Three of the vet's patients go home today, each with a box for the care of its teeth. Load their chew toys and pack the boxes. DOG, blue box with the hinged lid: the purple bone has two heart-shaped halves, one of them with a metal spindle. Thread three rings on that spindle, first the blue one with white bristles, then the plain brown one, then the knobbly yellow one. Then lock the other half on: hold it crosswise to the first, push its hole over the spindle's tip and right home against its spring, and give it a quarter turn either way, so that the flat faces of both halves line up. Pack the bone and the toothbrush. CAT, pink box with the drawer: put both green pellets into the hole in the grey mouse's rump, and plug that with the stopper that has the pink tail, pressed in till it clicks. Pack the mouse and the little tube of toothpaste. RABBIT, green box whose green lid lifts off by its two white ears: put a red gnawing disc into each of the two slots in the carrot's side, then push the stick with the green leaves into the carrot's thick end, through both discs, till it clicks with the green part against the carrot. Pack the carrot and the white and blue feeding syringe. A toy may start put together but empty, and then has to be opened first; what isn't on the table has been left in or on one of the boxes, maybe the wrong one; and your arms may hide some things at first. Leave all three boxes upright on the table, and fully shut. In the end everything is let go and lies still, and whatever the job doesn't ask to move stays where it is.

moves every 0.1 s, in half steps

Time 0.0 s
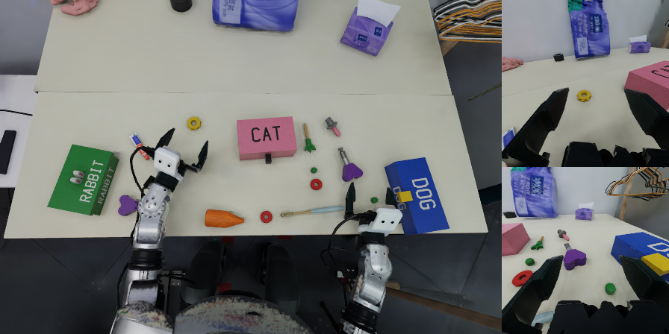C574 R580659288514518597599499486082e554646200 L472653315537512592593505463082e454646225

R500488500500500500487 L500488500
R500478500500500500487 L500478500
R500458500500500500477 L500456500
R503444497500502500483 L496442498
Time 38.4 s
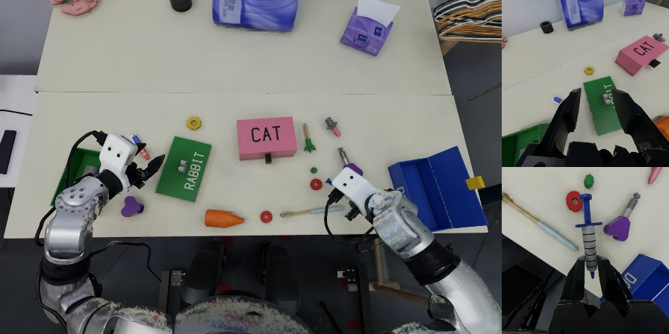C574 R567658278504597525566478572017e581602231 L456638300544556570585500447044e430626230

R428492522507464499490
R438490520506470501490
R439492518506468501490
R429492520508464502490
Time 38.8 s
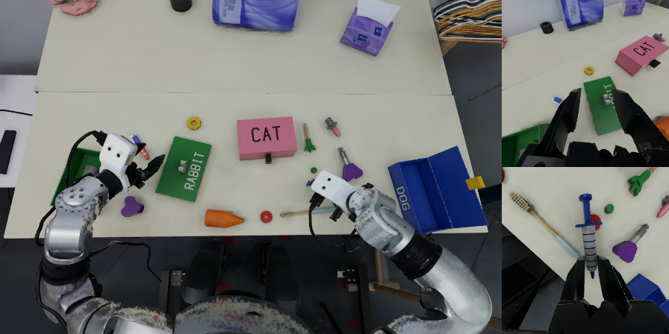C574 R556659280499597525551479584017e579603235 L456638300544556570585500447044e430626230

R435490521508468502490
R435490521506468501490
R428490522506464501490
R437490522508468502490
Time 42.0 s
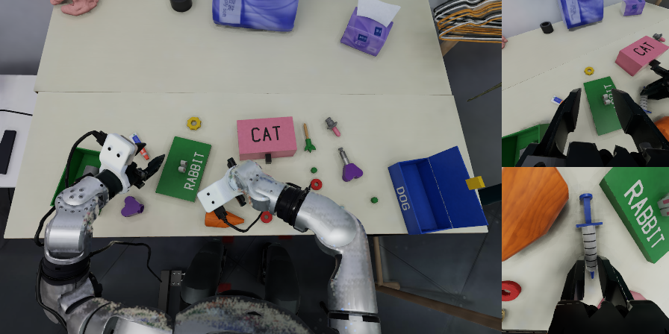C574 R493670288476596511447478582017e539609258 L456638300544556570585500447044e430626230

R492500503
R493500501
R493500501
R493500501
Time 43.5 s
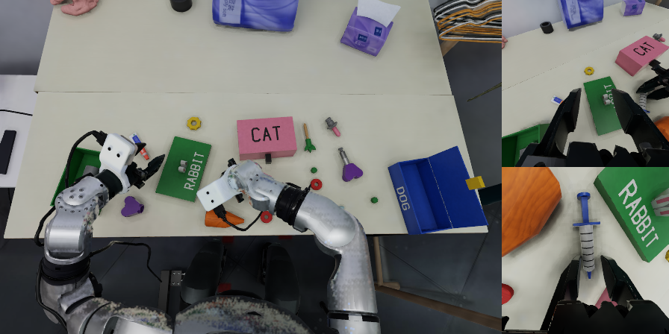C574 R492670289474596513448475581029e539609258 L456638300544556570585500447044e430626230

R499478493
R503458493
R501438498
R523440493499504506500
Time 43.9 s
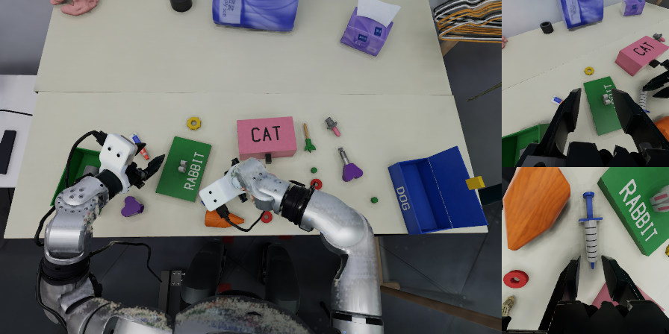C574 R496665288477597511448478583030e542606258 L456638300544556570585500447044e430626230

R545454483497510505500
R538468484497510505500
R533478480496508505500
R545484483496510505500
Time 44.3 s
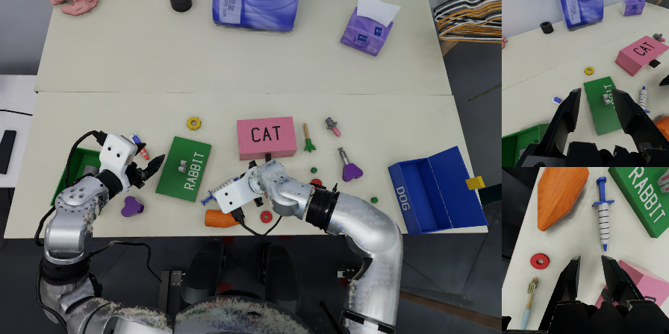C574 R506662285478597510455481587030e552602256 L456638300544556570585500447044e430626230

R565486484497514503500
R538488484498508504500
R539490483498508504496
R550492483497510503500
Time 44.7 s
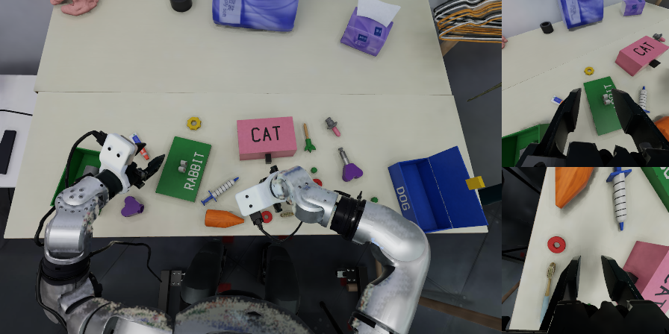C574 R517662282480597510462483591028e561601253 L456638300544556570585500447044e430626230

R569490483497514503500
R542490486498508504500
R540490485498508504500
R549490485497510503500
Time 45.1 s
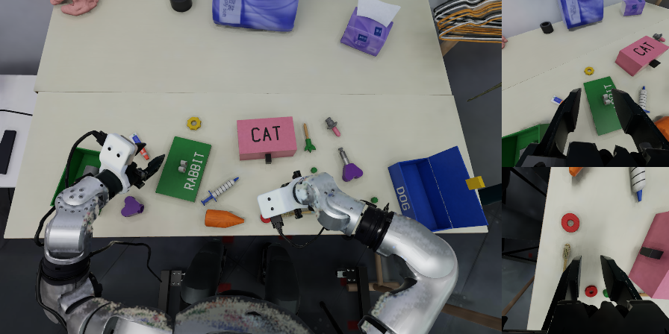C574 R529662279481598509471486595027e569600247 L456638300544556570585500447044e430626230

R567490484497514503500
R543492489497508503500
R541492488497506503500
R545492488497508503500
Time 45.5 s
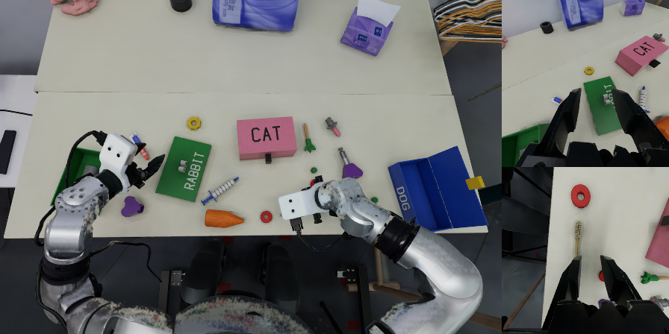C574 R540662276483598507478489597027e575599241 L456638300544556570585500447044e430626230

R552490488499510502500
R534492494499506502500
R526492496501504503500
R522492499501504503500
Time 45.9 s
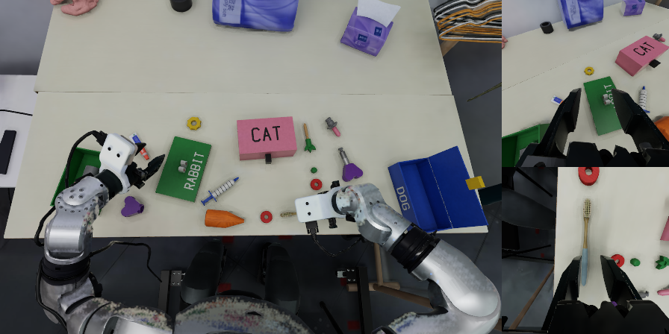C574 R548663274483598506484491598027e578597236 L456638300544556570585500447044e430626230

R523490502
R517490501501502503500
R514492502502502501500
R509492504
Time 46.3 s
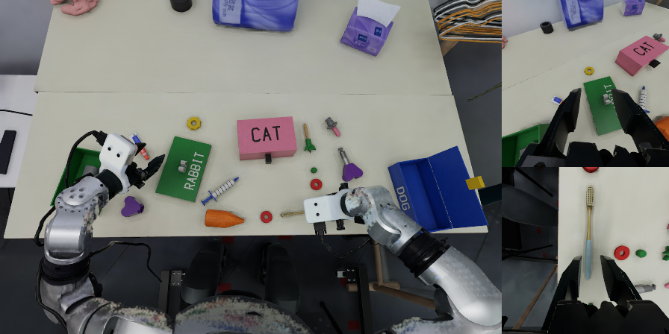C574 R551663273483598506486492599027e580597234 L456638300544556570585500447044e430626230

R509492504502502501500
R512492503
R514492504502502501500
R508490506
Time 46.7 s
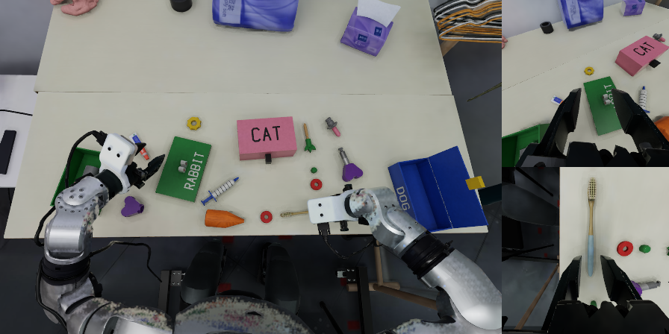C574 R553663272484599505488493599027e580597233 L456638300544556570585500447044e430626230

R504490506
R501490507
R498492508
R498492508
R498492508
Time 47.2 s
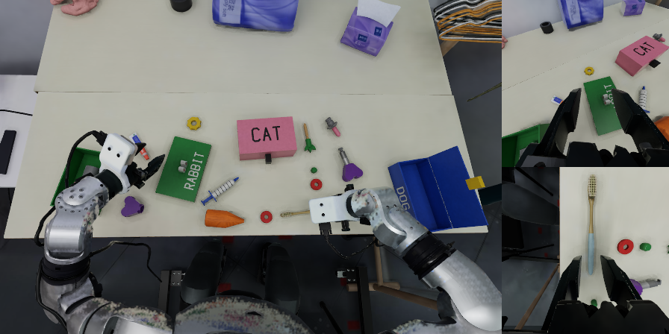C574 R554663272484599505488493599027e580597232 L456638300544556570585500447044e430626230

R497492507
R497492505
R500494504
R498496504
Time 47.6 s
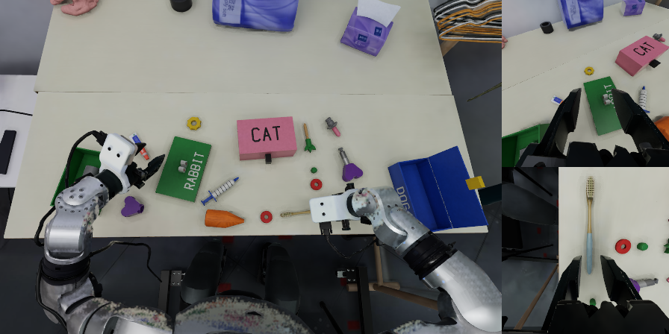C574 R554662273483598506488492599027e580597232 L456638300544556570585500447044e430626230

R499498502
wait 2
R499508502
R497516503
R496528500
R496534498
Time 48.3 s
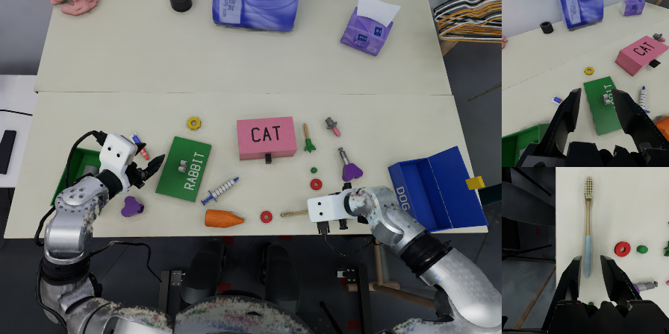C574 R553664273483598507487491599027e580598233 L456638300544556570585500447044e430626230

R499532497
R502526496498498499500
R502524496
R500524496
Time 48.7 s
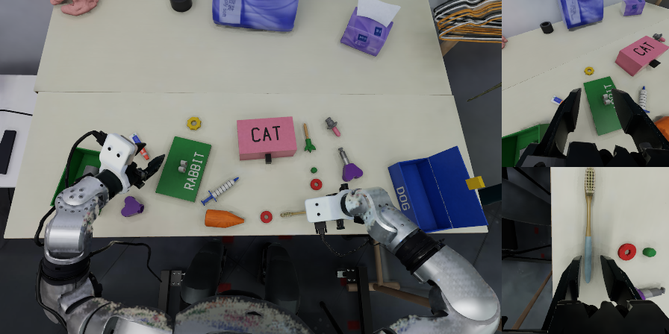C574 R553668274483598507487491599027e579600234 L456638300544556570585500447044e430626230

R498524495
R500520496
R501518494
R501516494
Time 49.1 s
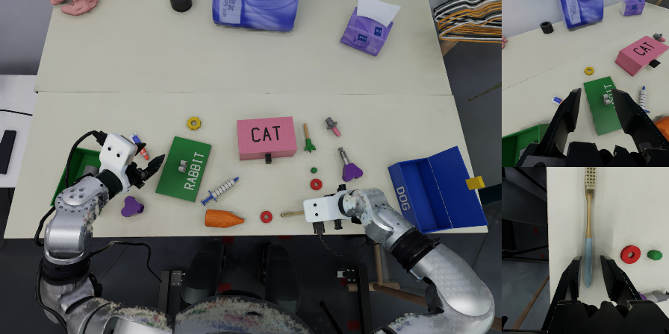C574 R553670274483598507487491599027e579601235 L456638300544556570585500447044e430626230

R501512494
R501510494
R501508494497500501489
R501508494497500501489
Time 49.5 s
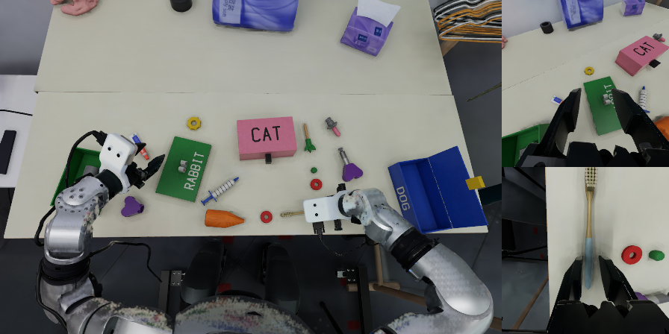C574 R553671274483598507487491599020e579602235 L456638300544556570585500447044e430626230

R499508493497500501494
R501506494
R500506496
R500504496
R500504496498500499483
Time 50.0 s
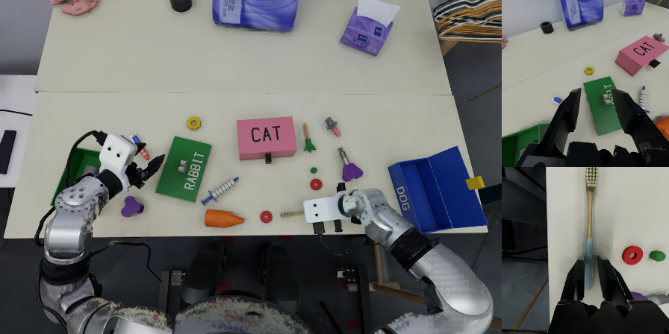C574 R553671274483598507486491599014e579602235 L456638300544556570585500447044e430626230

R500504496498500499483
R502504496500502500490
R501504498500502500490
R499504497500502500490
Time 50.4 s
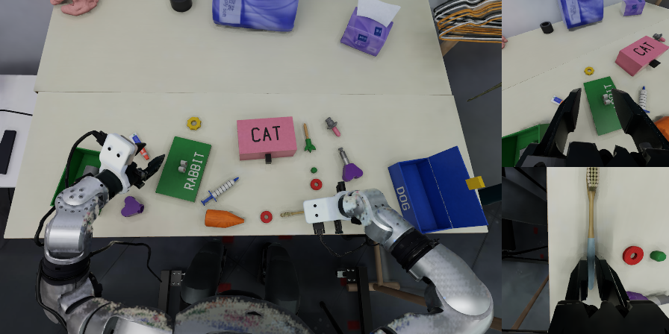C574 R553671274483598507486491599010e579602235 L456638300544556570585500447044e430626230

R502504496
R502504496
R499504497
R502504496
R502504496
R499504497
R501504498
R502504496
R500504496
R500504496
R502504496
R500504496
R502504496
R502494496
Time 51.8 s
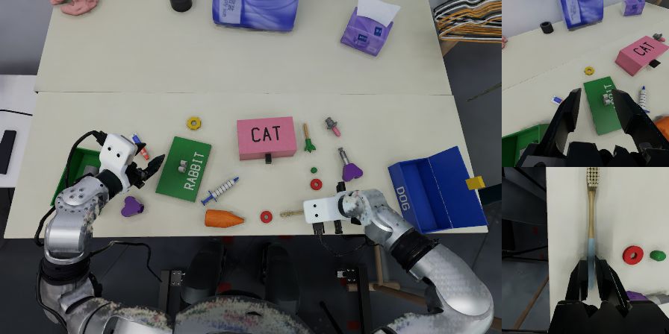C574 R553671274483598507487490599010e579601235 L456638300544556570585500447044e430626230

R502484496
R502464496
R502444501
R513442506504510500490
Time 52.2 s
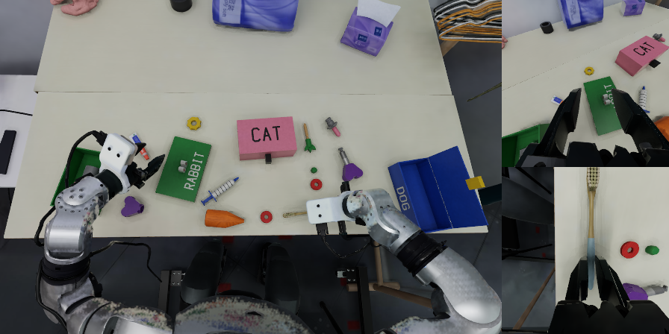C574 R554666273484599507488491599010e580599233 L456638300544556570585500447044e430626230

R526452505507520499490
R543464507510530498490
R552470511512538497490
R558474513515542496490
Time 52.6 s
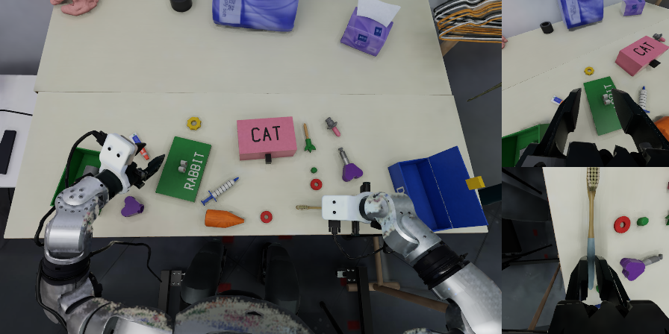C574 R563661273489598514506487599010e582595228 L456638300544556570585500447044e430626230

R560476512513544495490
R562478509513544495490
R564478510514544493490
R565478508516544494490
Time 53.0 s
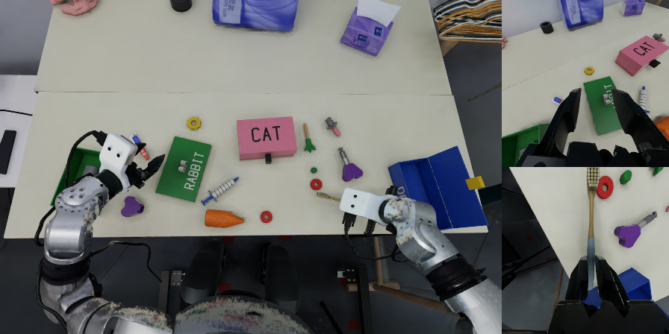C574 R574658274499597523531479593010e583594223 L456638300544556570585500447044e430626230

R564478510516544494490
R566478509515544496490
R567478511514546493490
R570476510514546493490
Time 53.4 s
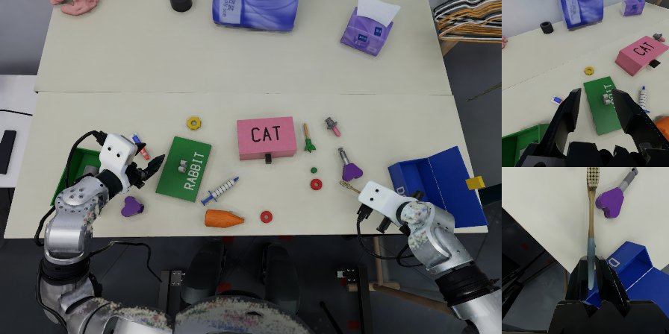C574 R585656275510595529552470580010e584593221 L456638300544556570585500447044e430626230

R569476508514546493490
R570478506516546494490
R572478507516546494490
R572482507514546493490
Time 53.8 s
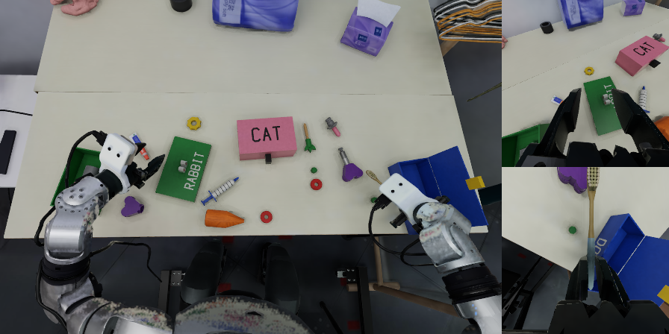C574 R597653276523592532569462561010e584593221 L456638300544556570585500447044e430626230

R574484507513548491490
R572492507511546490490
R568492505509544491490
R551492504508532493490
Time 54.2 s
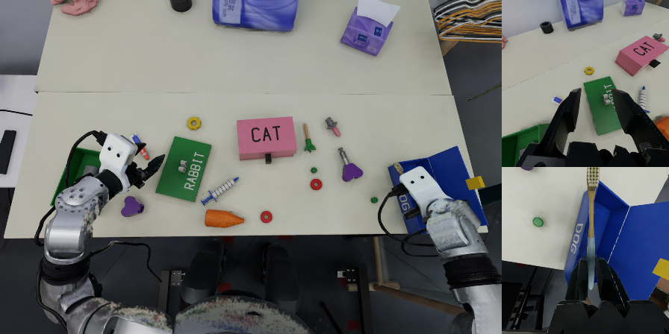C574 R608653277536589529579455541010e583595224 L456638300544556570585500447044e430626230

R543492502507528494490
R539492502507524494490
R536494503506524496490
R532492502504520495490
